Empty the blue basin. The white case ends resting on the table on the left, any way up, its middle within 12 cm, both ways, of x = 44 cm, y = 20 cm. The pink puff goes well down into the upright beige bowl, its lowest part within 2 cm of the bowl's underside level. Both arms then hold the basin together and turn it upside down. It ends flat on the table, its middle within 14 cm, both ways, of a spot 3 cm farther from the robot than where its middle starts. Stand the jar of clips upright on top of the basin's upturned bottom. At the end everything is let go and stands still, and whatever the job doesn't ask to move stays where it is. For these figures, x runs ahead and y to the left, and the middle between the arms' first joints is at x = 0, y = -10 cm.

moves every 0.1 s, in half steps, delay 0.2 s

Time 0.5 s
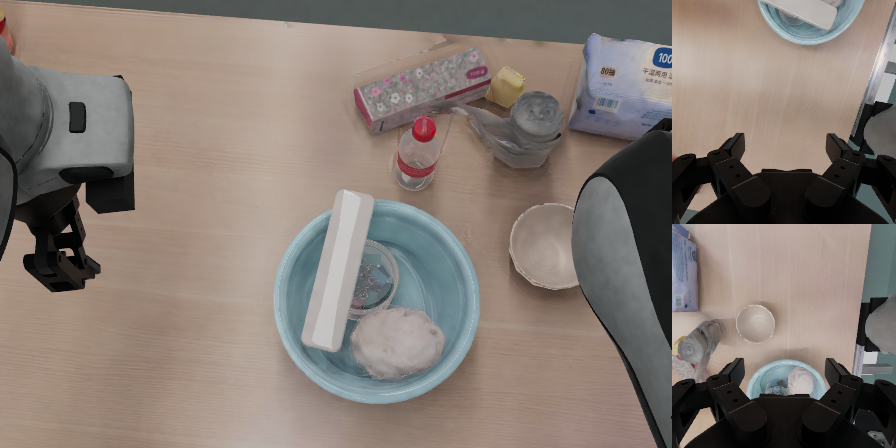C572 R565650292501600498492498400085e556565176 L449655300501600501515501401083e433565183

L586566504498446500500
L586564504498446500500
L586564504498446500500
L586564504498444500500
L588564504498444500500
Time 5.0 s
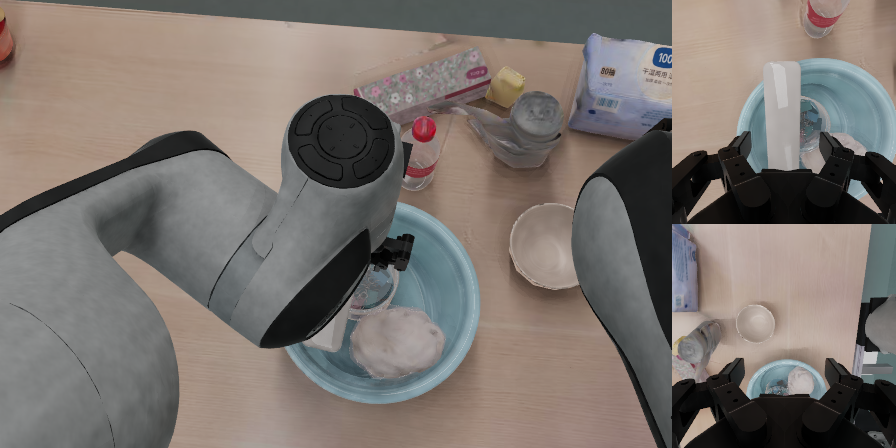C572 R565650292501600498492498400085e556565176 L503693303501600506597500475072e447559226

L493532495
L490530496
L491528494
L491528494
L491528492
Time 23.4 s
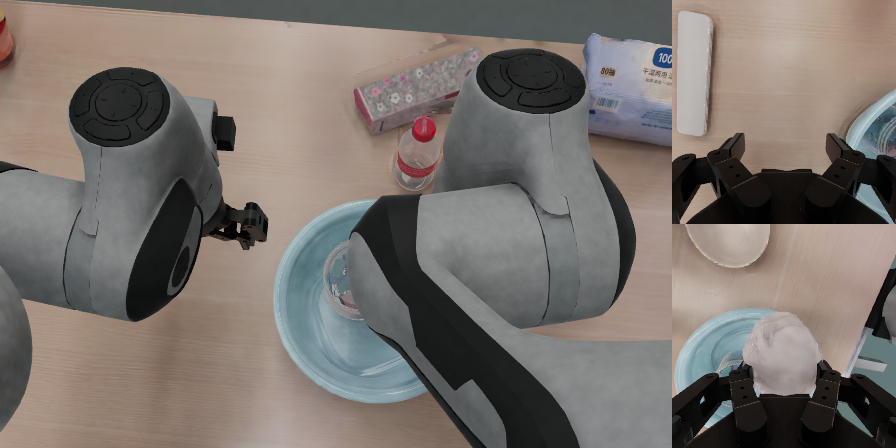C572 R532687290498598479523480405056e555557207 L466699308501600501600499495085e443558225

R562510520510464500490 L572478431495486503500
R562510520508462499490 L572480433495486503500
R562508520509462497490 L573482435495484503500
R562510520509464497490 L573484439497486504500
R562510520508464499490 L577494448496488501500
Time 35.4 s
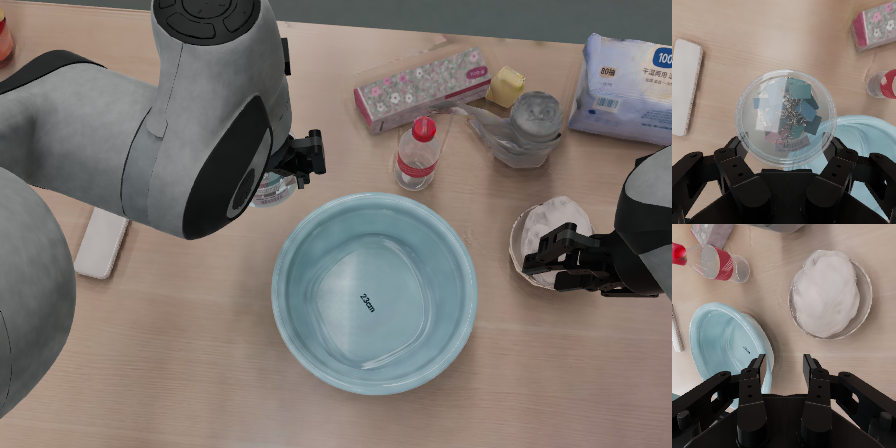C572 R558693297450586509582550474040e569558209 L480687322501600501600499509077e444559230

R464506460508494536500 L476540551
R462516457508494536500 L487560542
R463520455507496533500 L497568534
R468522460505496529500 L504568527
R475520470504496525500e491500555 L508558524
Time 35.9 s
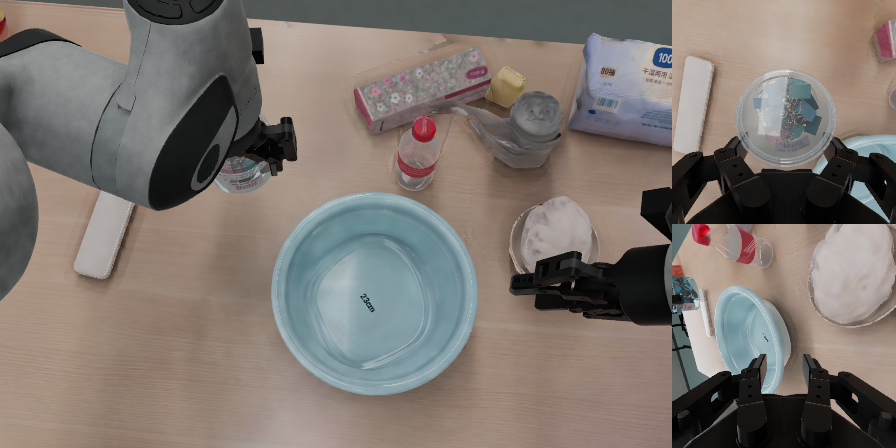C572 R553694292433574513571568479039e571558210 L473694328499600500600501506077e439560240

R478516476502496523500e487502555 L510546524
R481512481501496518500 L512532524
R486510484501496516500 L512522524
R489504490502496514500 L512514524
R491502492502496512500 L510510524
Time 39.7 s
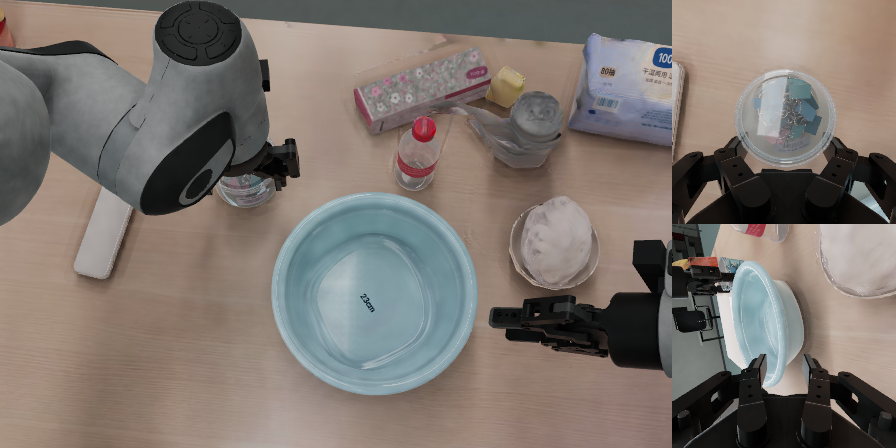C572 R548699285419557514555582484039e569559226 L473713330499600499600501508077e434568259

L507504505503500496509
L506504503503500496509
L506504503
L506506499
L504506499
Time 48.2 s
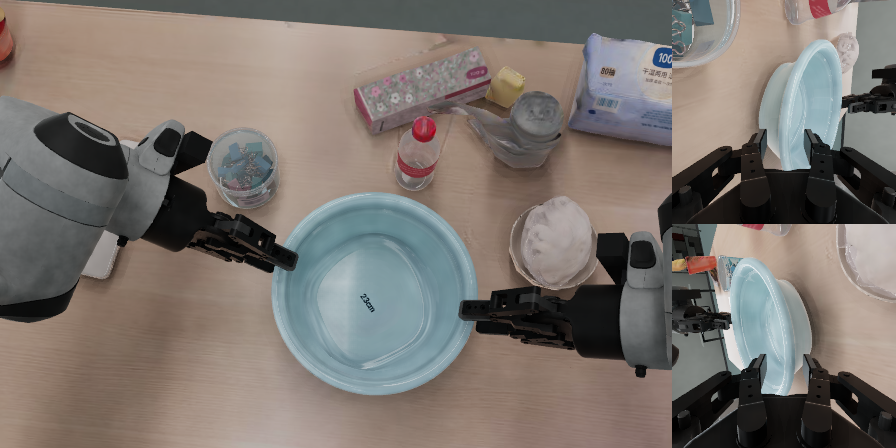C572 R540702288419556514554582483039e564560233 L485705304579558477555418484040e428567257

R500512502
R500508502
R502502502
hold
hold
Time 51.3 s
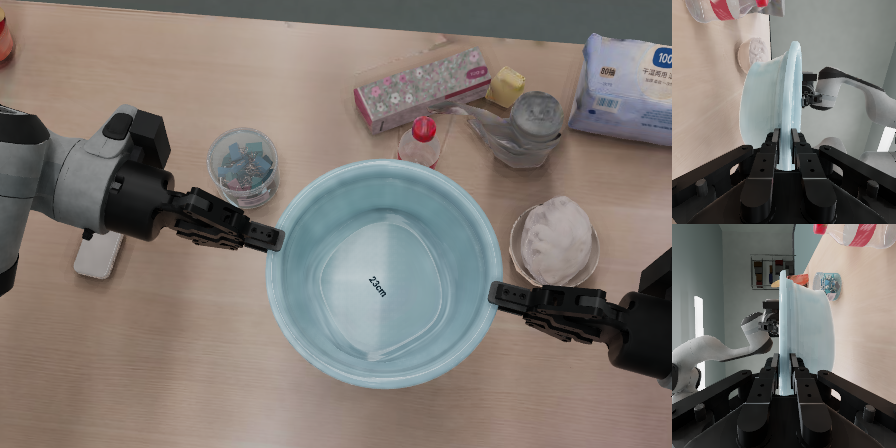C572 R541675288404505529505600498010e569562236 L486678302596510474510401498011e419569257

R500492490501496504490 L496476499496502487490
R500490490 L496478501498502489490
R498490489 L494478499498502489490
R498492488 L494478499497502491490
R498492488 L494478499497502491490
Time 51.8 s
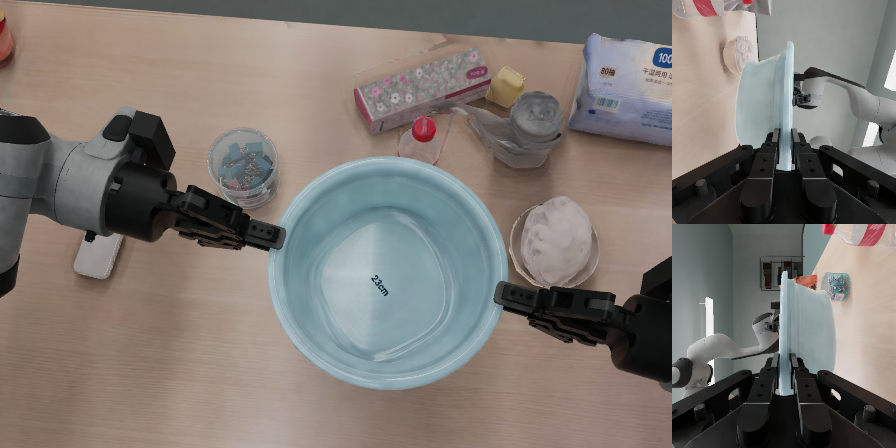C572 R542674288404502529501600499010e569563239 L487676302596504473504400499011e418570259

R498492488 L494478499497502491490
R498492488 L494478499497502491490
R498492488 L494478499497502491490
R498494488 L494482499499502494490
R500498488 L496490499
R500500490 L496494499
R499502492 L498498500
R499502492
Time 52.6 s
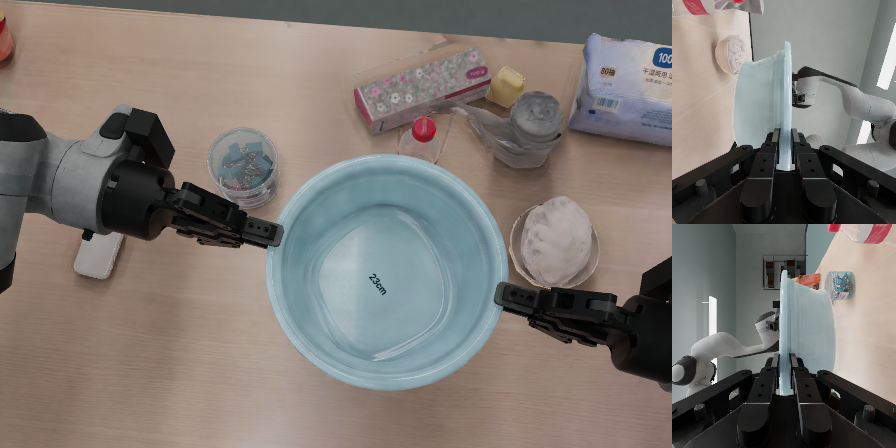C572 R542672287404500528500600500010e569563239 L486674302596501473501400500011e418570259

R499502492
R499502492
R499502492
R499502492
R499502494
R501500496
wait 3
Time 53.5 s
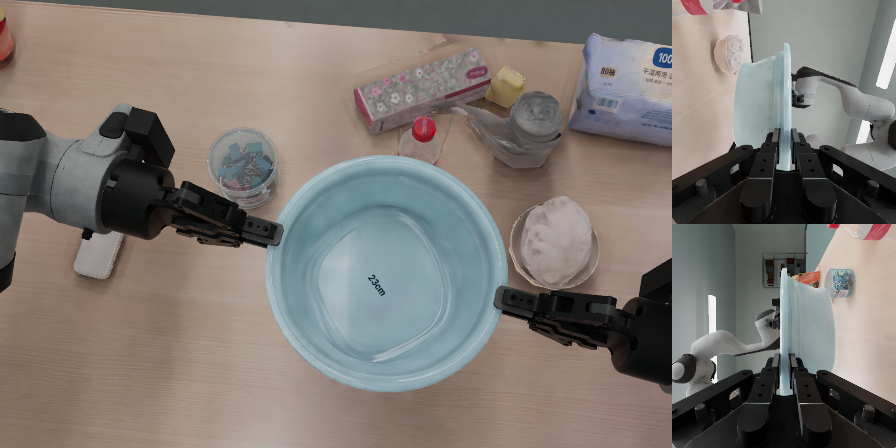C572 R541673286404500527500600500009e569563239 L486673302596500473500400500011e418570259

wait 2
R502500500477502506492 L498500498477502506490
R502500500453502513492 L498500498453502513490
R502500502417502523492 L498500498417502523490
R502500502390502531492 L498500500392502531490
R502500502371500536492 L498500500370502538490
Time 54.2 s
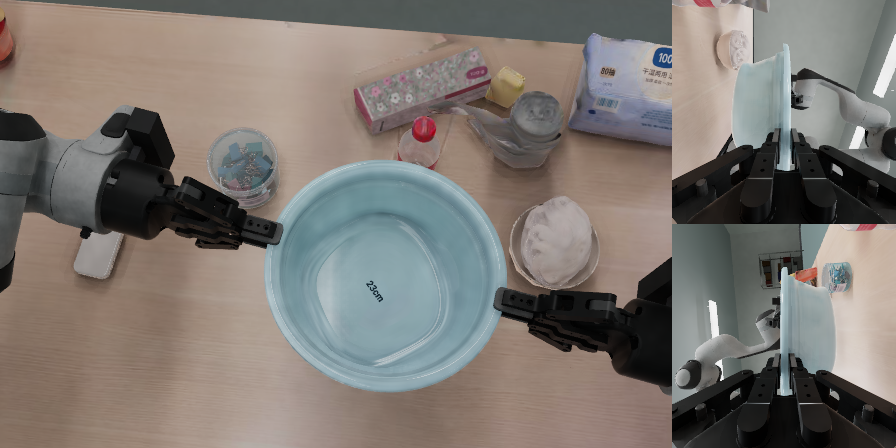C572 R541673286404500527496599487008e569563239 L486673302596499473503401513010e417570259

R501502504358500540492 L500500500360502540491
R501502504354500541492 L500500502355500544491
R499502504350500541493e500500498 L502502502351500545493
R501500506347500542493e501498496 L502502502351500547494
R503500509347502542493 L502500502353500545494
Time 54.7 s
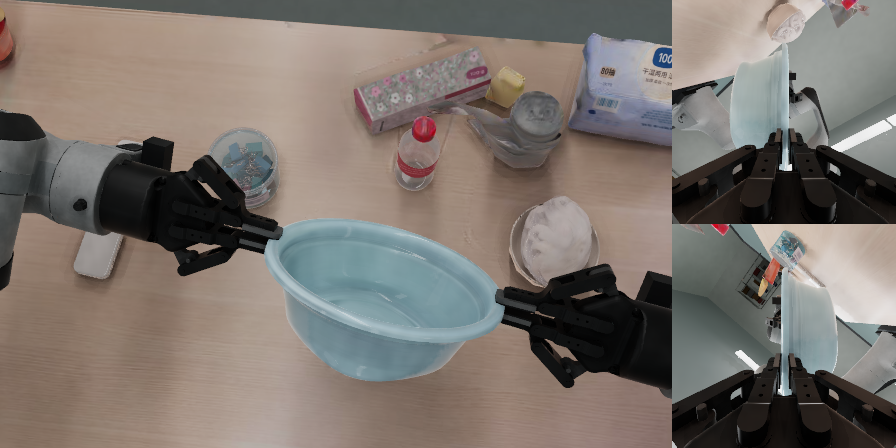C572 R541673285404499527477555420007e569563239 L486673302596499472522446581006e418570260

R503500509390502529493 L504500503391500533494
R503500509388502529493 L504498503391500535494
R504500511377502533493 L504498503381500538494
R504500511360502536493 L504498503363500543494
R504502511352502539493 L505498505355500546494
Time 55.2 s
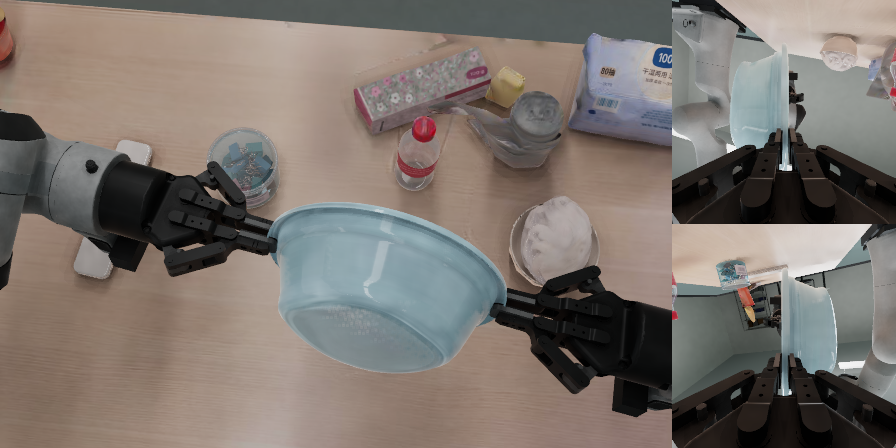C572 R541672285404499526475474407007e569563240 L485673301596498472527527592006e420571261

R503502509354502537493 L503498505357500544494
R503502509358500538493 L503496505361500543494
R501502508378500531493 L501496504381500538494
R500502510396500528493e501498496 L501496504400500532494
R500534510428502505493 L501526504438498535494
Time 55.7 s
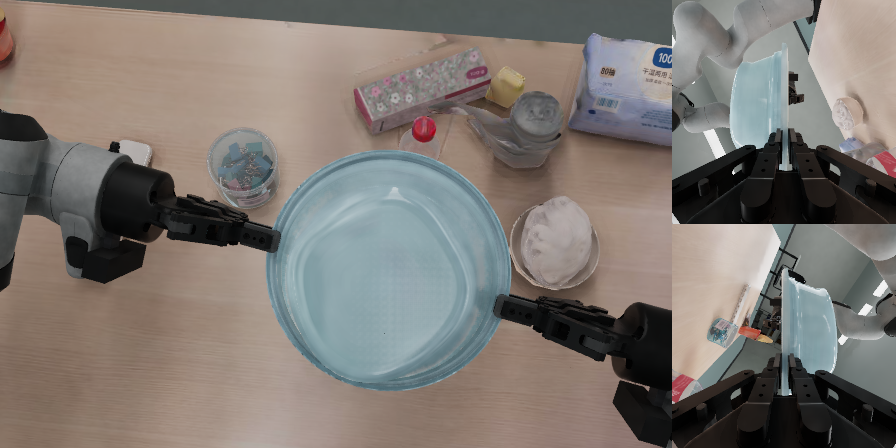C572 R542672285404499527491407463007e569563240 L486674301596498472512593535006e421571261

R503564509454504484493 L501558504470496538494
R503566509473502477493 L501562504490498535494
R502578511480504471494 L500578502500498538494
R500592510481504467494 L496594501505498543494
R498582512485504469494 L494584499506498539494
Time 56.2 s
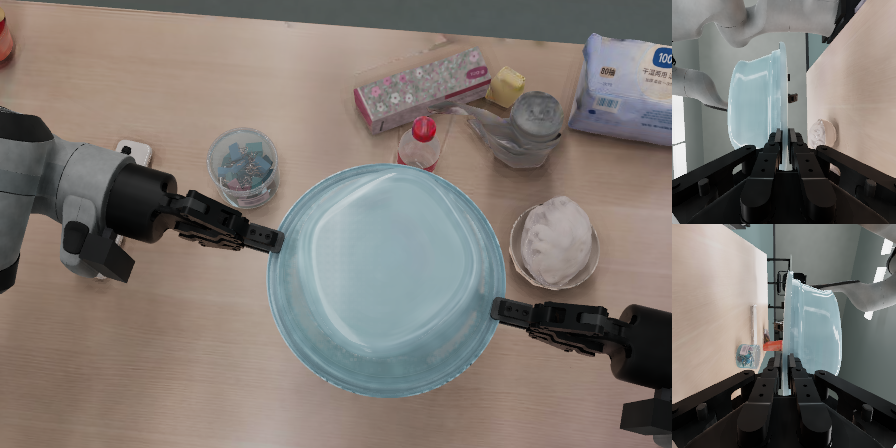C572 R542679284404508526491400499006e568563240 L486679302596506472495600504006e423571262

R498588512485504467494 L492590497508498540494
R500596512484506463494 L492596497509498544494
R500584512487506468494 L493584495508500538494
R500588510487506466494 L493586495510500540494
R502590511487506466494 L493586495510500538494
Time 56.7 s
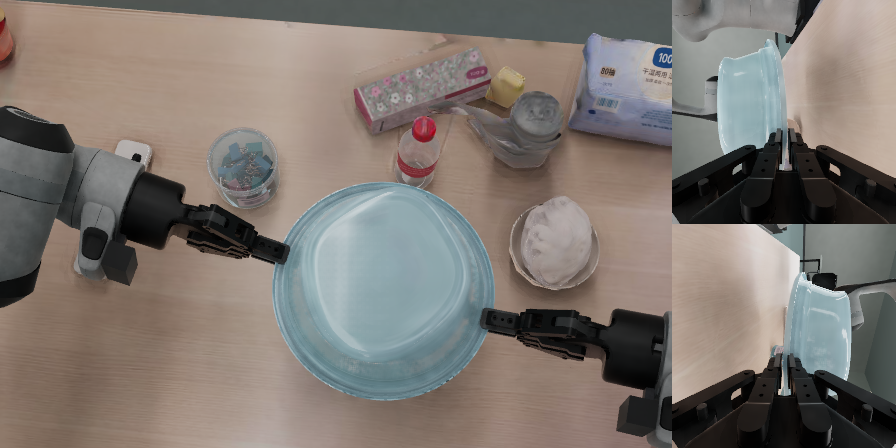C572 R542693285407527524473404506006e566564242 L486693303593526474475597507006e425571263

R503580509489506468494 L493576493510500536494
R505574509492504474494 L495570493508498528494e532502505
R505568509493504481493 L497562493507498521493
R505564509495504483493 L497558493507498519493
R506556511496504485493 L499548496508498515493
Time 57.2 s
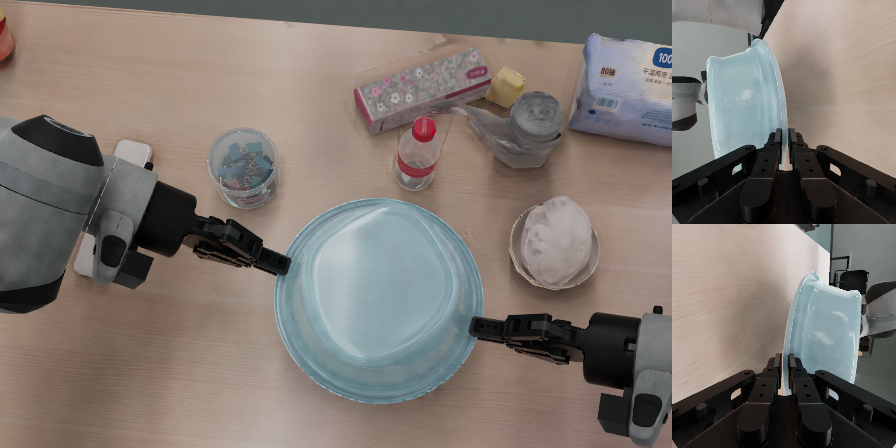C572 R541704284412542523460409511007e562565247 L486706303588540474461591510007e428573266

R506550513496504487493 L500542498508498513493
R506546515496504487493 L500536502508498511493
R505542517498502489493 L499534504508500511493
R505540517498502489493 L499534504508500511493
R505540517498504489493 L499534506508500511493
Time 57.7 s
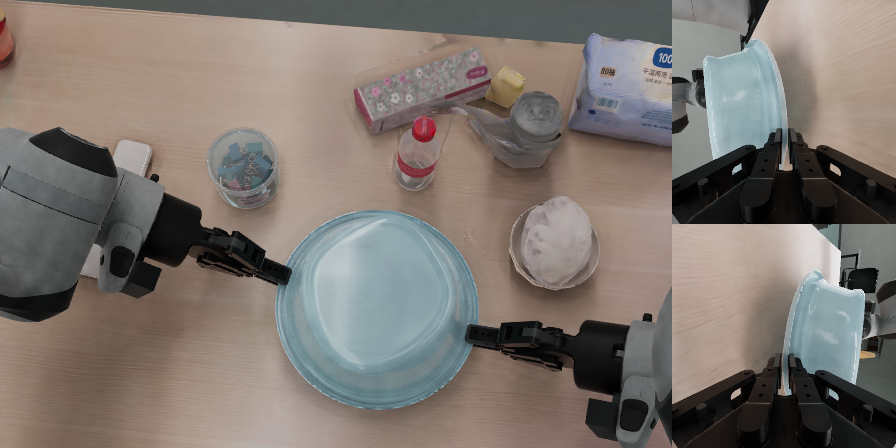C572 R542711284414545523456411512007e559569253 L485712301586544474457590510007e430575269

R505538517498504489493 L501534506508500511493
R506534515498504489493 L501530504508500511493
R506528515497504491493 L501524504509500509493
R506522515497504491493 L499518506507500509493
R503518517499504494493 L499514506507498509493
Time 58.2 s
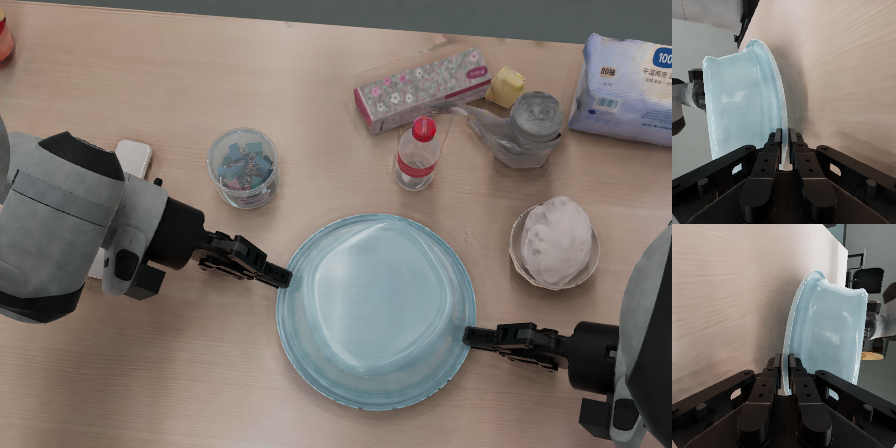C572 R542714284415547523454412512007e558571257 L485715301585546474456589511007e430576271

R503516517499504494493 L499512506509498509493
R503516517499504494493 L499512506509498509493
R503516517499504494493 L499512506509500509493
R504516515499504494493 L499512506507500509493
R504516515499504494493 L499512504507500509493
R504516513497504493493 L499512504507500509493
R504514513497504493493 L500512502507500509493
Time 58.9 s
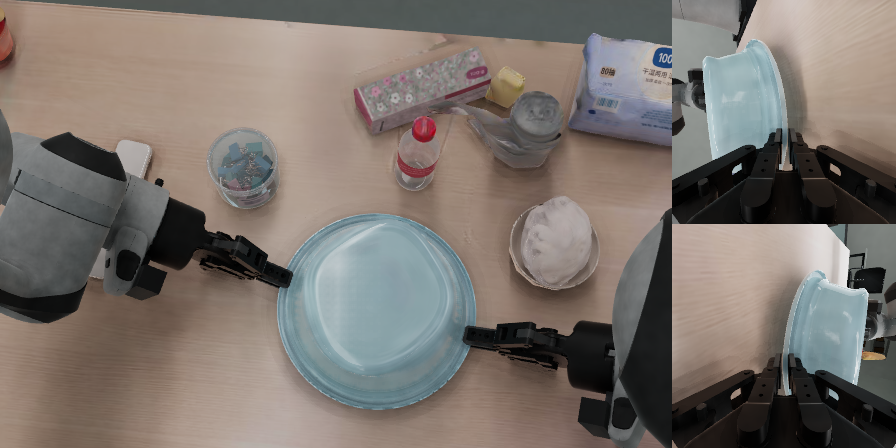C572 R542715284415548523454412512007e557572258 L485716302585546475455589511007e430577271

R504512511497504493493 L500512502507500509493
R504512511499502494493 L500510502507500509493
R504512511499502494493 L500510502507500509493
R504512511499502494493 L500510502507500509493
R504512511499502494493 L500510502507500509493
R504512511497502493493 L500510502507500509493
R502512511499502496493 L500508500507500507493
R503508509 L498504500505500505493
R501504506 L498500498
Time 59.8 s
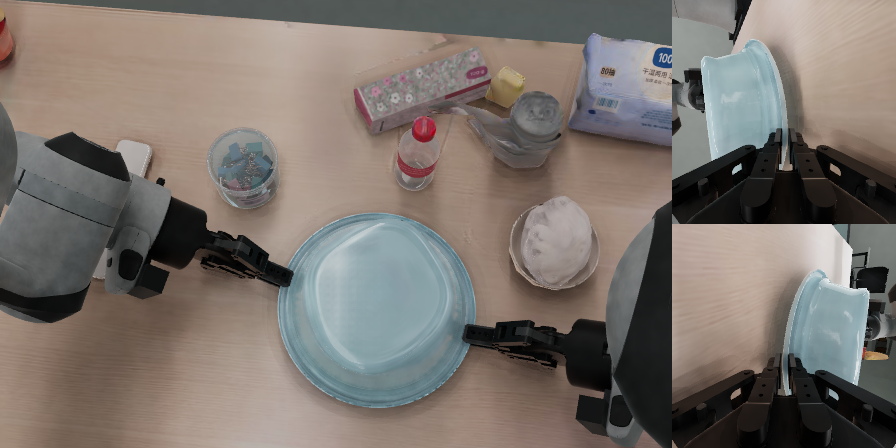C572 R542716285416549523453413512007e557572258 L485717302584548475453588512007e431577271

R499502504 L497498495
R499502504 L497498495
R499502504 L497498495
R499502504 L497498495
L497498495
L497498495
L497496493
L499496494
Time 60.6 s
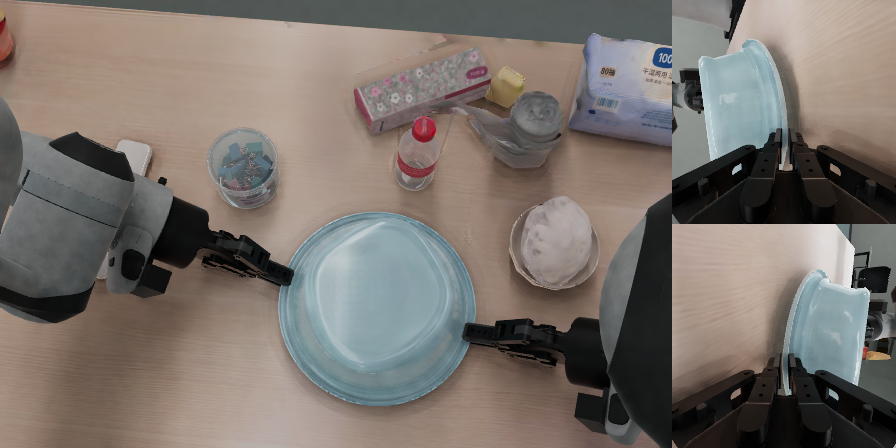C572 R542717285416549523452413512007e557573259 L486718303584549476452587513007e431577271

L499496494
R504500503 L499496496
R504500503 L501496494
L501496494
R502500502498502500514 L499496494500500500514
R502498502498502500513 L499496494500500500513
R502498502498502500513 L499496494500500500513
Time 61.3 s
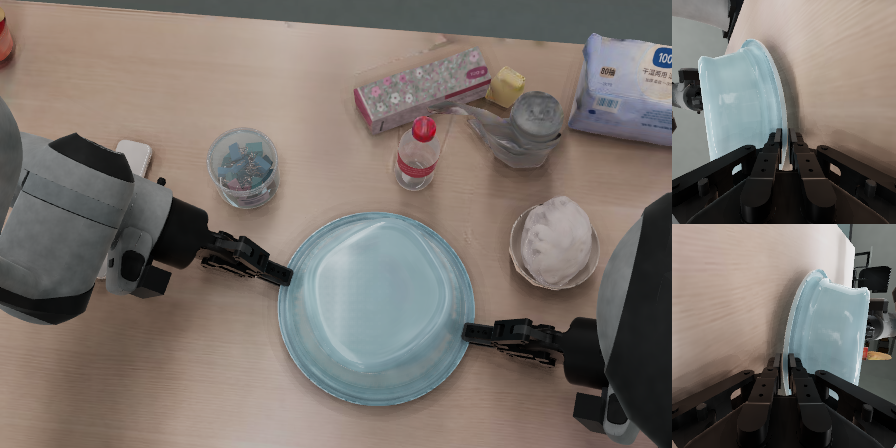C572 R542717285416550523452413513007e556573259 L485718303583550476452587513007e431577271

R498496500498500500506 L501494496
R496496497 L502492498
R495494495 L502492500
R493494495 L502494500
R493492495 L502494500
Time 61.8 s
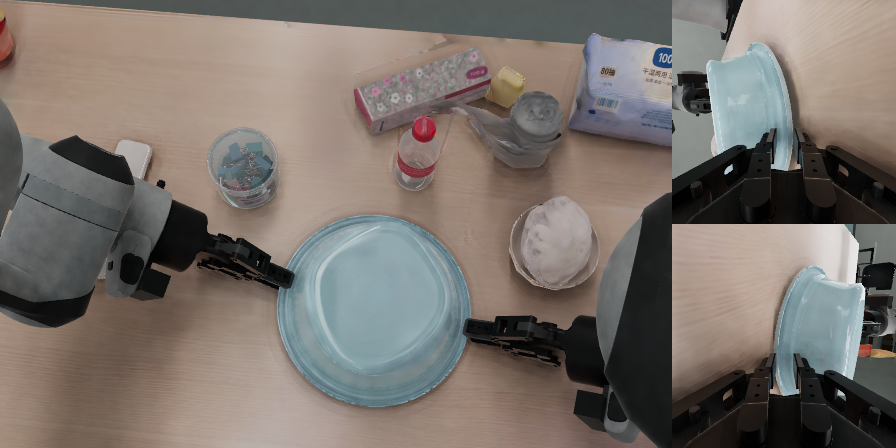C572 R543718286417551524451414514020e556573259 L485718302583551476452586514020e431576271

R493492495 L502494500
R493492495 L502494500
R493492495 L502494500
R503492492 L491494505
R514490490 L481492507
R525484486 L470480509500500500500
R533476483498498500500 L464468508504504503500
R541438482495498491500 L462428508515512506500
R547400483495500481500 L463390506524518512500
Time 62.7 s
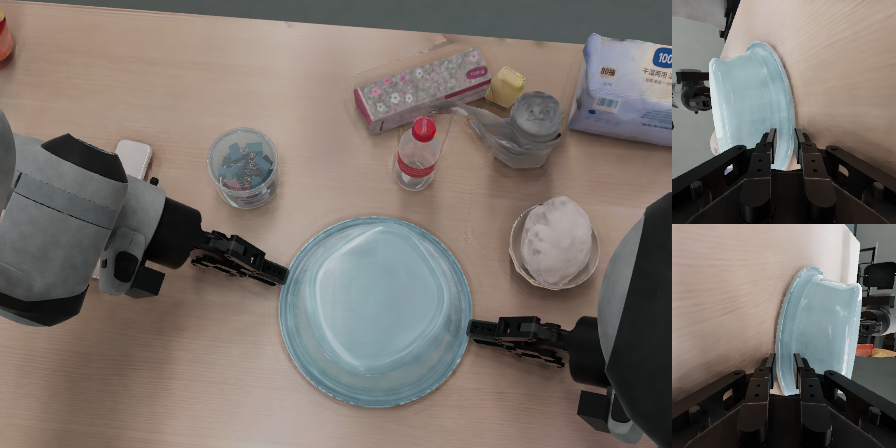C572 R545718286418552524450414514020e557572257 L483718303583552478450586515020e431575269

R543378495496498475512 L472388508528524515500
R528364502502496476512e625418176 L482400509528526517500
R506372511508496485509 L489428502520524515500
R504374525514494486519 L498456502516526517509
R519386521511490480518 L500476502515530519509
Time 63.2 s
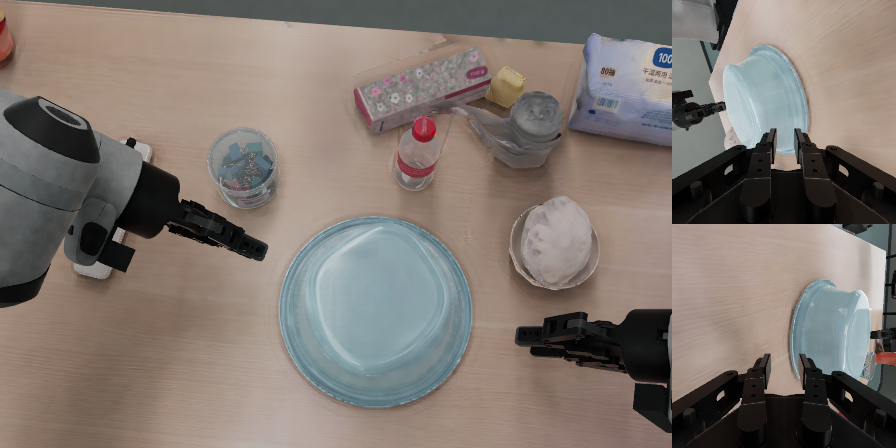C572 R558708283428568513435427521031e566561233 L478702308576561479448578536020e433566255

R523416508507490479518 L499492504512526516506
R532424505504488474528 L502494512511528518505
R538430502499484469520 L504492523515530519505
R537444498498486473517 L504494525514526516500
R542438503496484473528 L505492531516528517506
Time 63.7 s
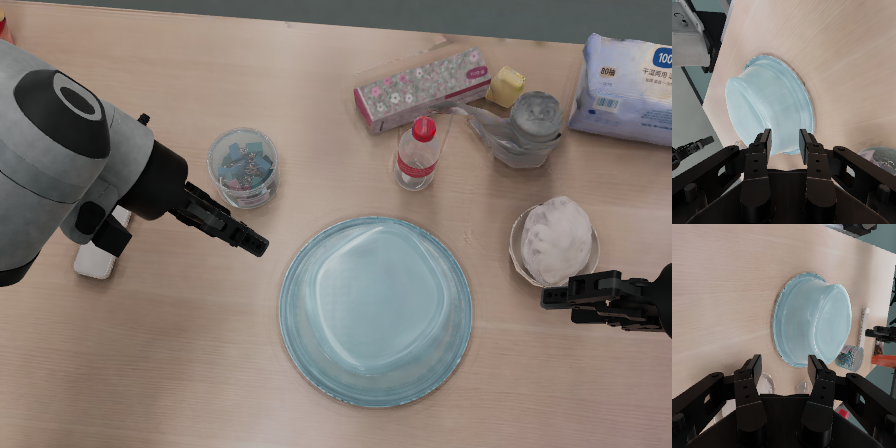C572 R562690288437577511424436513053e574559201 L478697308567570474449568553032e435562247

R548432502493482470520 L505490531516530517506
R545440497492484474518 L503494529514526514500
R532458493495490483511 L507494533516530517511
R519480485495494491500 L506494535519534519511
R512494478494494497500 L508496540523540522508
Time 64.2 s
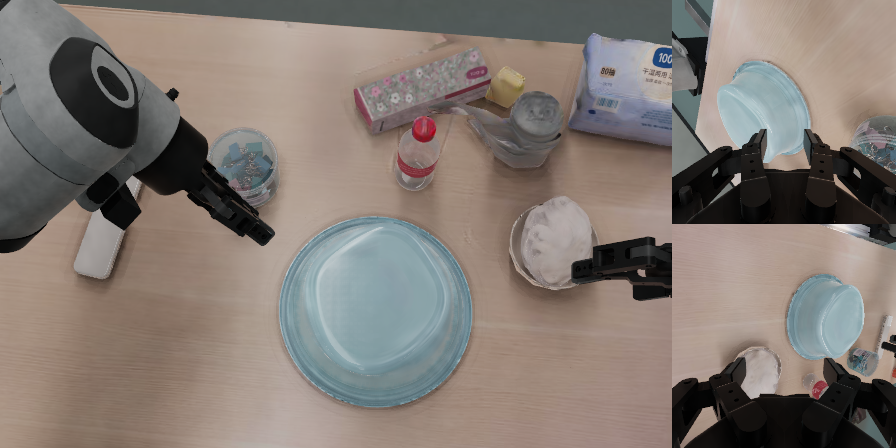C572 R569679293451587506413451507083e571560192 L480694312556578472455557568041e437562245

R508500475492494499500 L509496542525542520500
R508500475494496499500 L511500544525542520505
R510500477494496499500 L509506544525542520505
R510500477494496499500 L509512546525542520509
R510500477494496499500 L509518546525542520506
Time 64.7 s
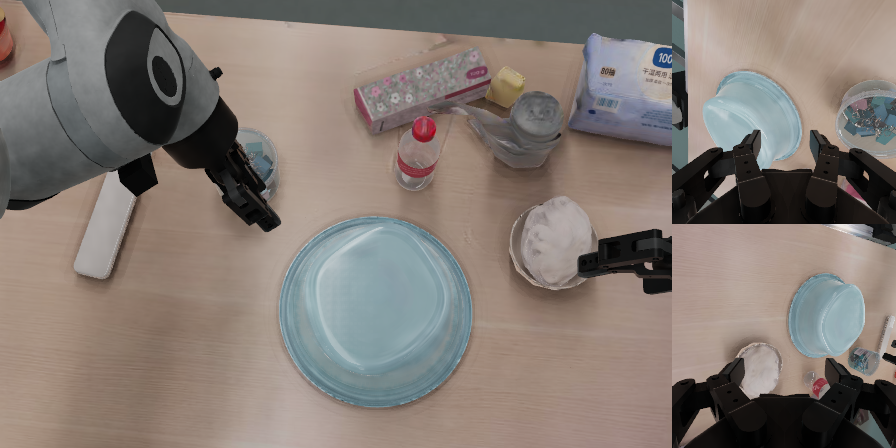C572 R570677293453588506412452507085e570560191 L482693318539588473468541586054e439562244

R510500477494496499500 L508524548525544520510
R510500477494496499500 L510530548523544520506
R509498481496496497500 L512534551523542520510
R506496489 L514538551523542520506
R501496496e490500498 L509532542516530515506
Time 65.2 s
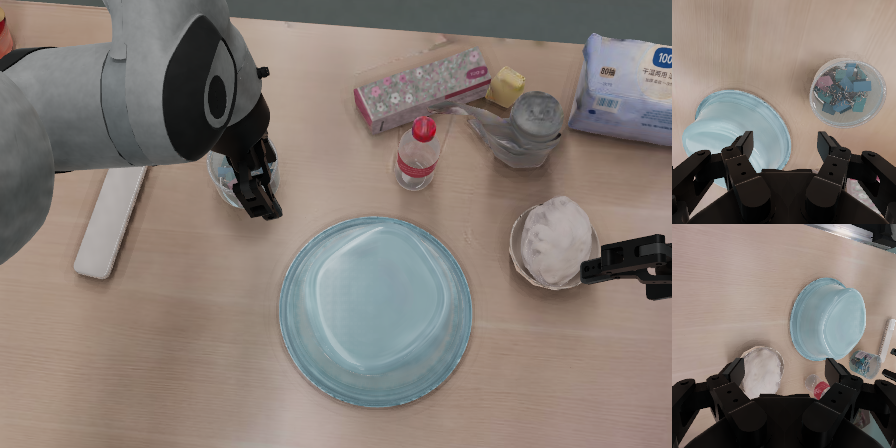C572 R571678291453588504412453507085e570560191 L483694323521596481489521597068e441562245

R496496497e490498500 L510530540514528512512
R496496497 L508528540514526512511
R496498499 L506528539514526512508
R496498499 L507524533511518510500e520514528
R496498501 L507524532509516508500e520514528
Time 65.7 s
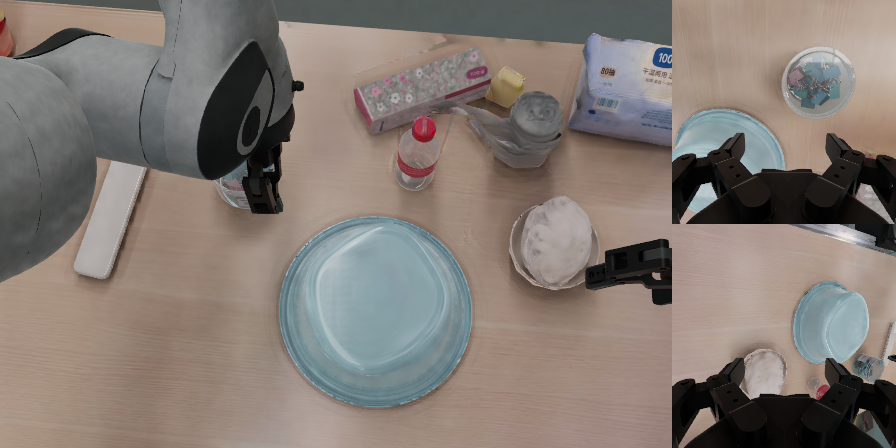C572 R572677290454589503411454506085e568560190 L485697328509599490507509599085e443563247

R496498501 L505522533509518509500
R494498501 L500524536510520512500
R494498501 L500524538512520512500
R496498501 L499524534509514509500
R496498501 L498522528505508507500
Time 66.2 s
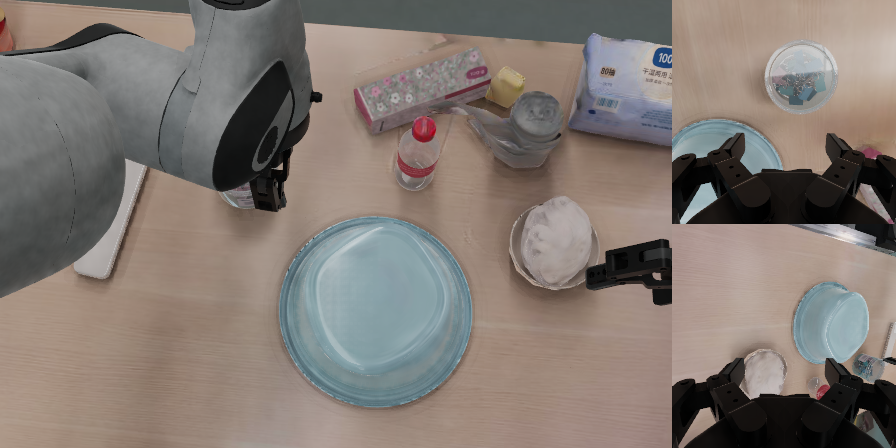C572 R572677290454589503411454506085e568560190 L487698331504600497519503598085e445564248

R496498501 L496518524503504505500
R496498501 L496516524
R496498501 L495516521
R496498501 L495516521
R496498501 L495516519
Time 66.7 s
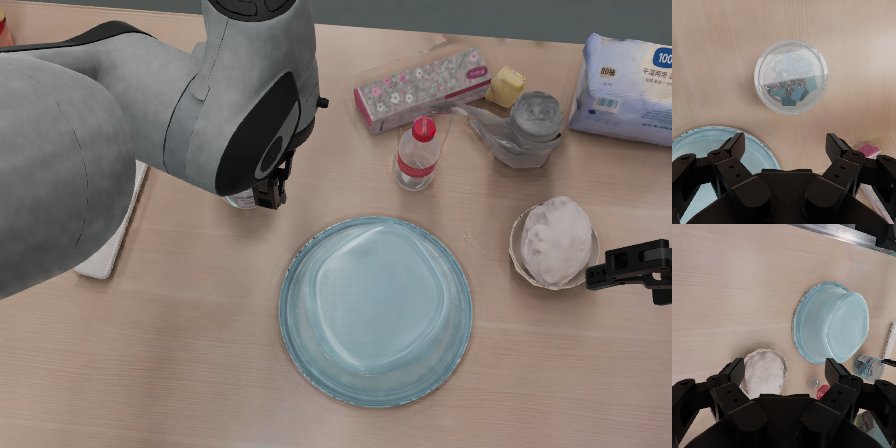C572 R572677290454589503411454506085e568560190 L487699332502600500524500597085e446564249

R496498501 L495516519
L495516519
L495516519
L495516519
L497514518
L500510514
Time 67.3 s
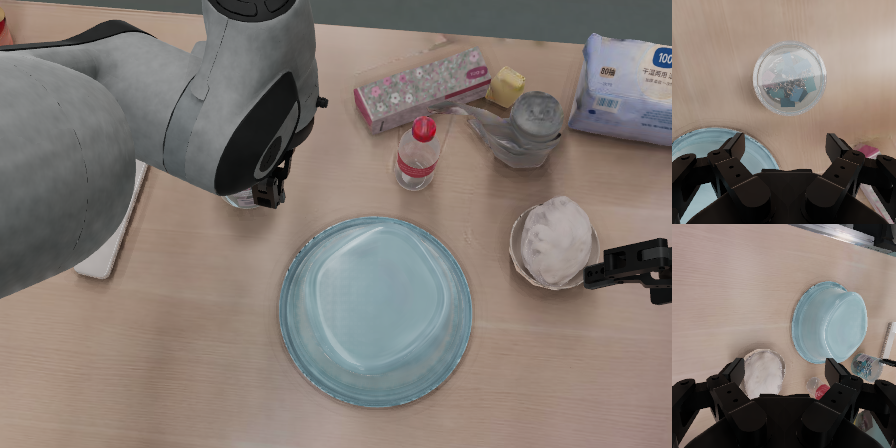C572 R571677290454589503412454506085e568560190 L487700333501600500524500597085e446565250

L501506508
L501502504
hold
L500496498
L498496498
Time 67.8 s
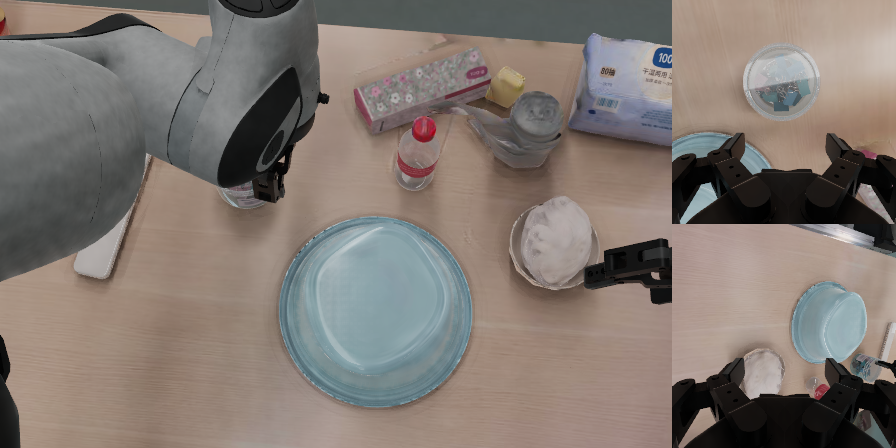C572 R571677290454589503412453506085e568560190 L487702335500600500525500597085e447566252

L498496498
L499496496
L499496496
L499496496
L499496496
L499496496
L497518495
L497542493
L493564493
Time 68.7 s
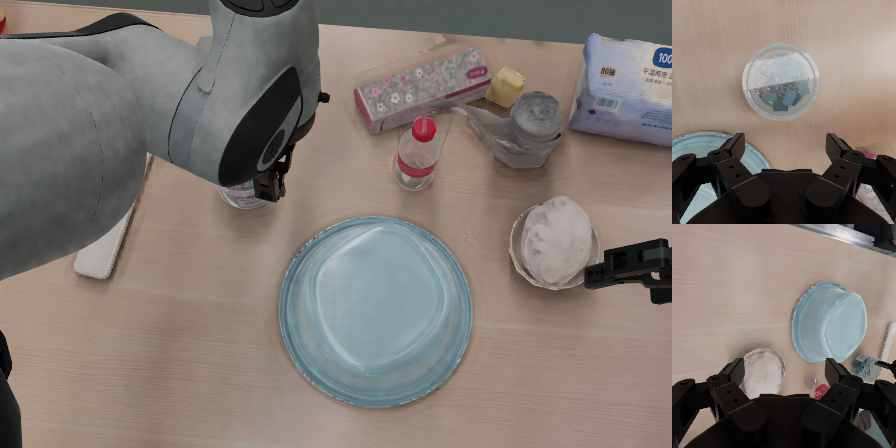C572 R571677290454589503412453506085e568560190 L487702335500600500524500597085e447566253

L489574492
L487560492
L478542498
L471524501
L469510503
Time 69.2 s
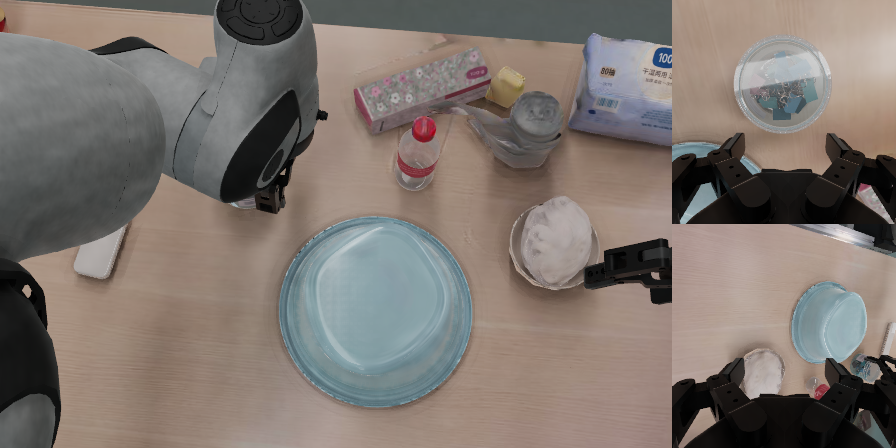C572 R571677290454589503412453506085e568560190 L486711335500600500524500597085e449569258

L467504503
L469502501
L470504499
L472504500e501498496
L472504498e501498496
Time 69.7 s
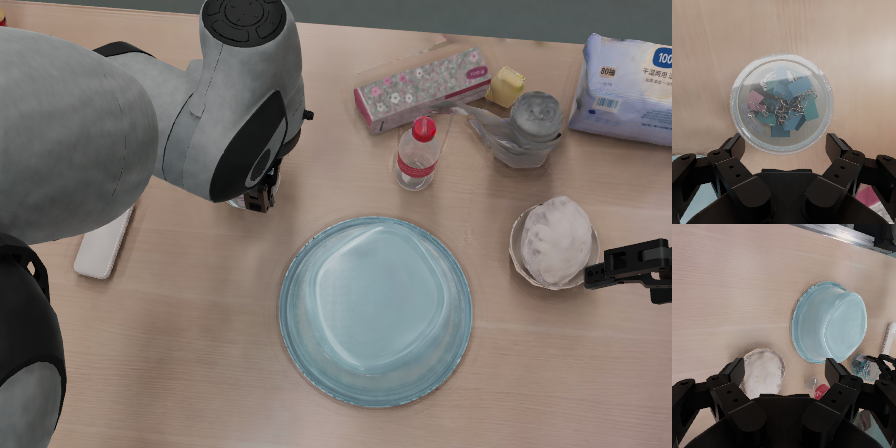C572 R571677290454589503412453506085e568560190 L482714336500600500522500598085e448570260

L476504496
L487502494
L493502491
L497500491
L500500490
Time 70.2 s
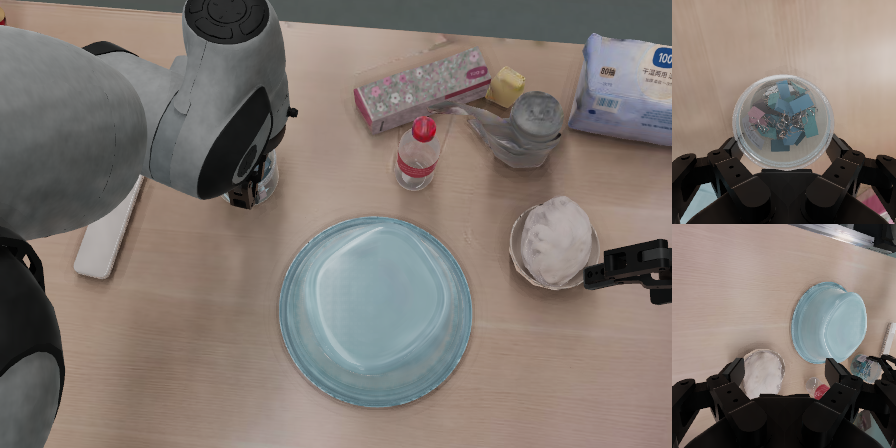C572 R571677290454588503412453506085e568560190 L477714337498600500523500597085e448570260

L500500490
L500500490
L500500490
L500500490
L499500492
L499498494
L499496496
L499496496
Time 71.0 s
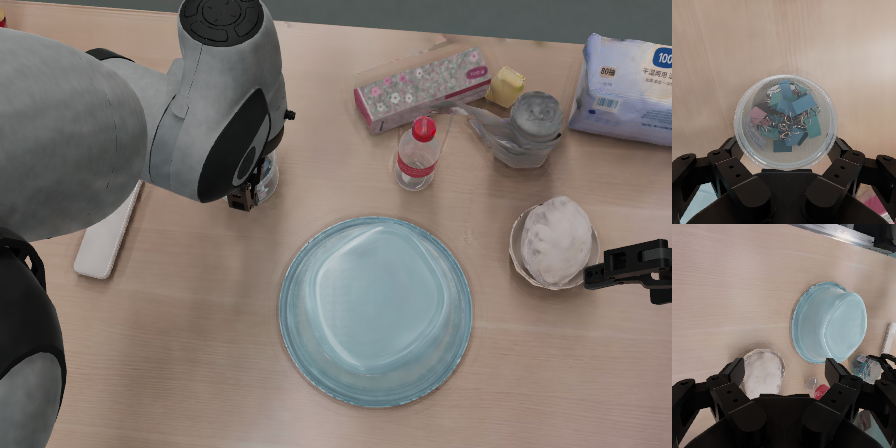C572 R571677290454588503412453506085e568560190 L477715337500600500524500597085e448570260

L501496496
L501496496
L500494498
L500494498
L500494498
L500494498
L500494498
L498494498500500500460
L498496498500500500460
L498496498500500500460
L498498498498500500460
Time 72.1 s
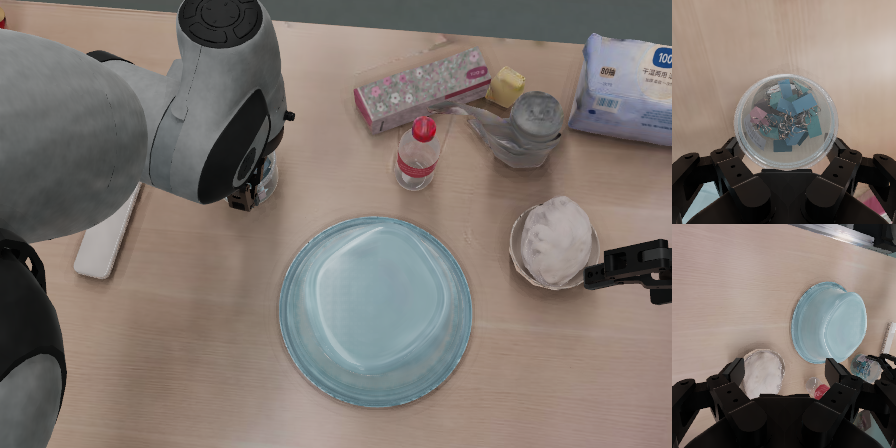C572 R571677290453588503412453506085e568560190 L477714336500600500524500597080e448570260

L498498498498500500460
L498498498500500500460
hold
hold
hold
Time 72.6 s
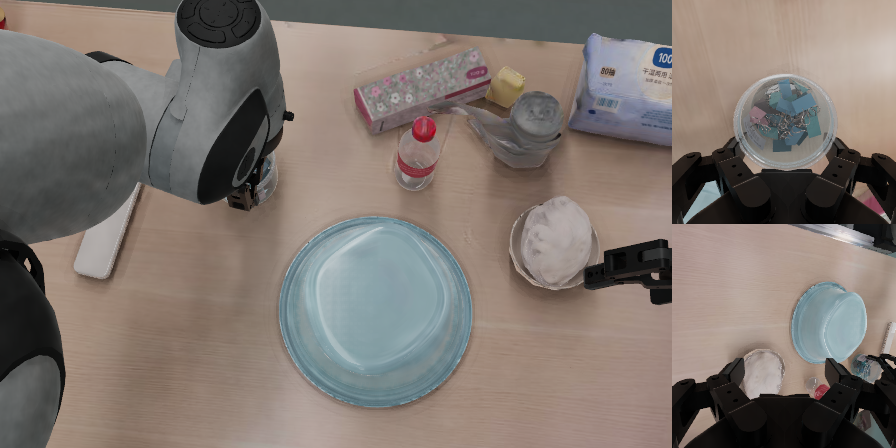C572 R571677290453588503412453506085e568560190 L477714336500600500524500597079e448570259

hold
L498454498
L498410498
L500370498
L499344494
L509348479
L522366467496502501490
L539406446496508501490
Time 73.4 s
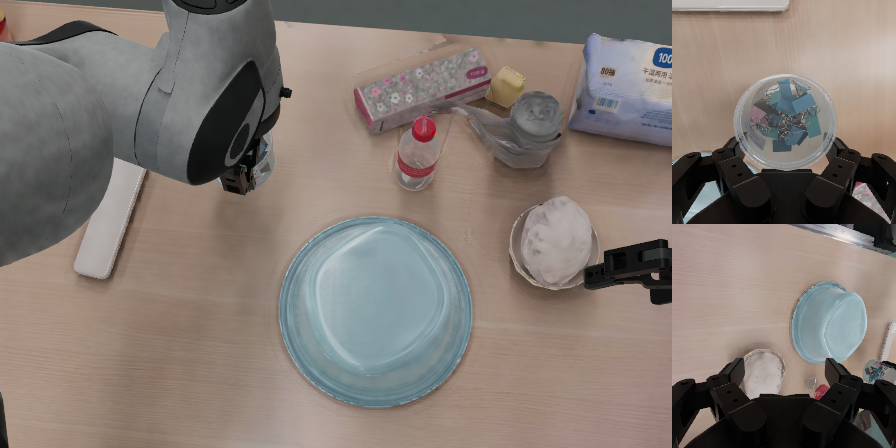C572 R571677290453588503412453506085e568560190 L478700337501600501524498597079e445565251

L554440430496514501490
L549468433496512501490
L550484429495512503490
L550490429495512503490
L552490427495512503490
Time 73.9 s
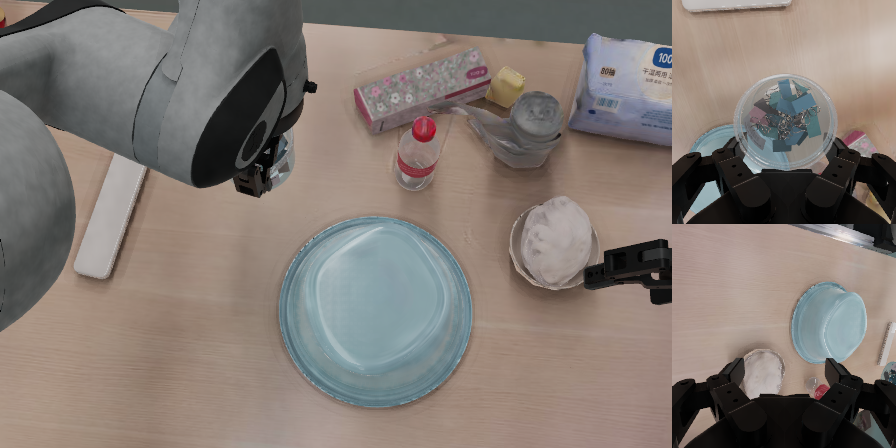C572 R571677290453588503412453506085e568560190 L486685329501600502531498595079e442560237

L559490424496512501490
L561488423498512502490
L561488425498510502490
L560488427500510502490
L560488427500510502490
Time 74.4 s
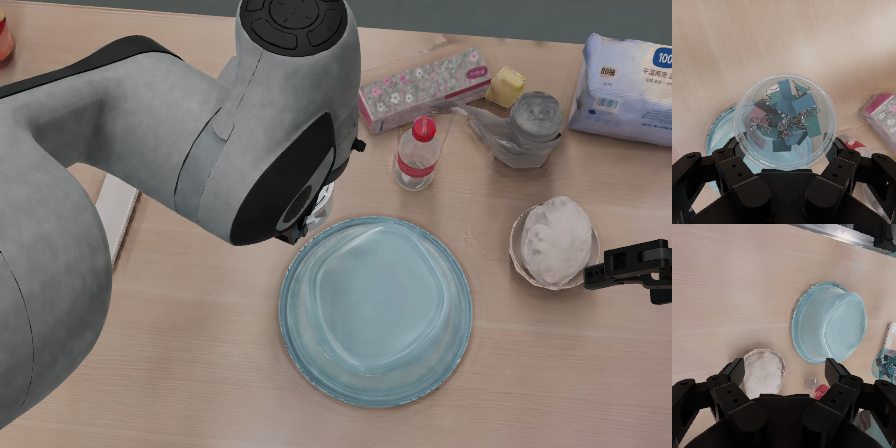C572 R571677290453588503412453506085e568560190 L497686316501600500541500591079e443559232

L560488429500510502490
L560490429502510502490
L557490434502510502490
L552492442502508502490
L544490454
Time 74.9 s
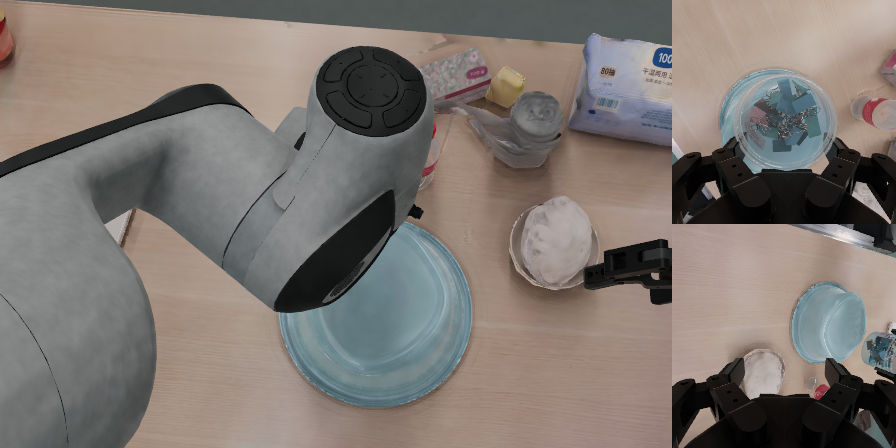C572 R571677290453588503412453506085e568560190 L509686302501600499551500586079e444558228

L531500469500502500490
L524508479
L519514485502500500490
L518516491
L520516491
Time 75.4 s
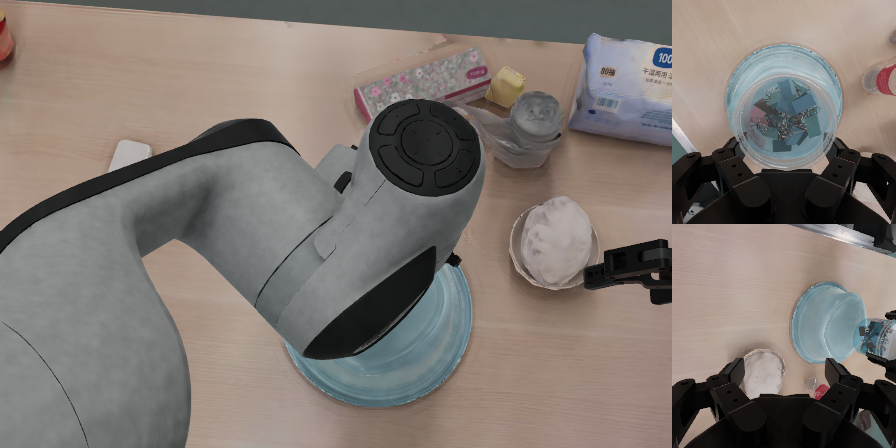C572 R571677290453588503412453506085e568560190 L515686294500600499555501583079e444558226

L519516493
L521516495
L521516495500498502490
L518514499
L518510501
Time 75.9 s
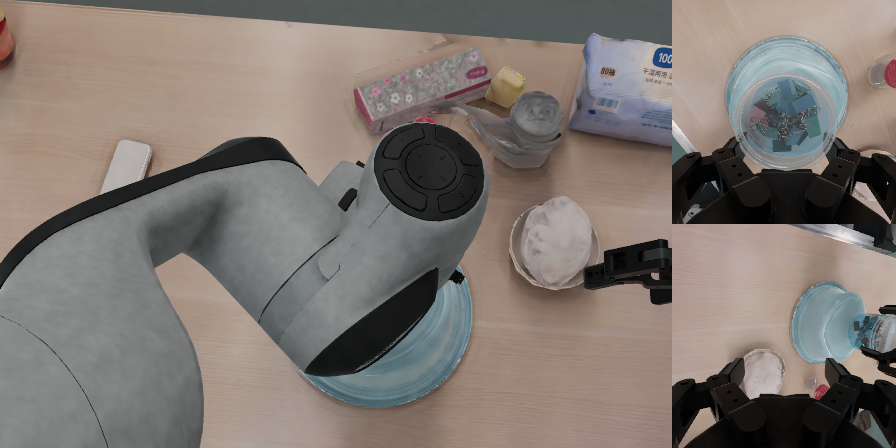C572 R571677290453588503412453506085e568560190 L516689291501600499556500583079e445558226

L517506505
L515502506
L515500506
L515500506
L515500506
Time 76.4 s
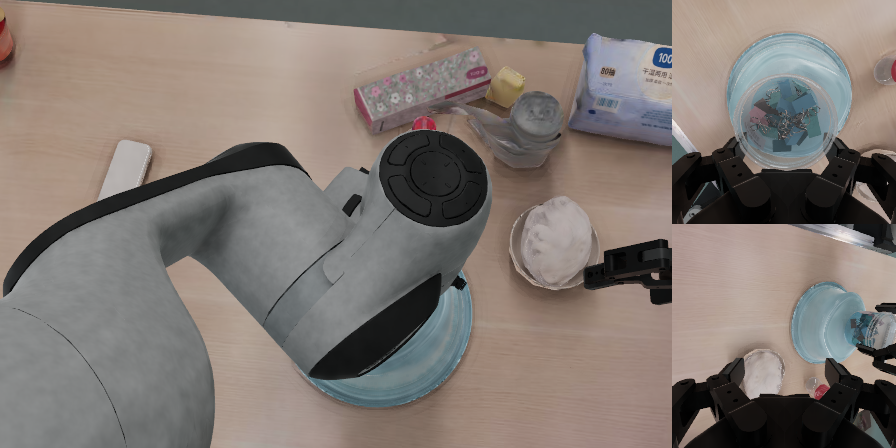C572 R571677290453588503412453506085e568560190 L517690290500600498557501582079e446559227

L515500506
L513500508
L511500510
L506500511
L502500511
L500500510
